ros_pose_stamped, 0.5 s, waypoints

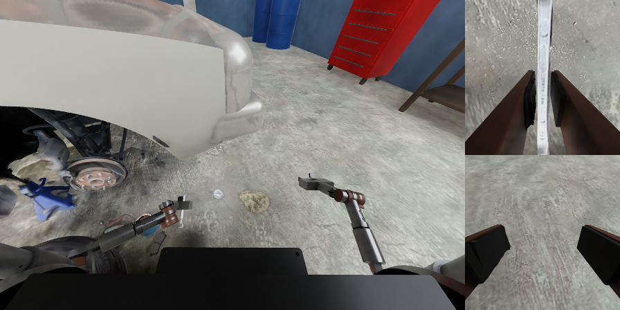R 657 -451 187, 72 2 -69, 1 -100 -2, 72. L 539 302 62, 37 3 -93, 7 -100 -1, 15. Base. Head 0 48. Camera 153 0 969, 67 0 -74, 0 -100 1
right_pose: {position: {x: 0.6570, y: -0.4512, z: 0.1871}, orientation: {x: -0.919, y: 0.000, z: -0.393, w: 0.009}}
right_gripper: {position: 0.0719}
left_pose: {position: {x: 0.5385, y: 0.3025, z: 0.0619}, orientation: {x: -0.981, y: -0.036, z: -0.191, w: 0.010}}
left_gripper: {position: 0.0145}
base: {forward: 0.0000, left: 0.0000, turn_left: 0.000}
head: {pan: 0.000, tilt: 0.846}

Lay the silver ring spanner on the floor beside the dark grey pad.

right_pose: {position: {x: 0.6569, y: -0.4510, z: 0.1872}, orientation: {x: -0.919, y: 0.000, z: -0.393, w: 0.009}}
left_pose: {position: {x: 0.5303, y: 0.2577, z: 0.0315}, orientation: {x: -0.979, y: 0.068, z: -0.190, w: -0.009}}
left_gripper: {position: 0.0004}
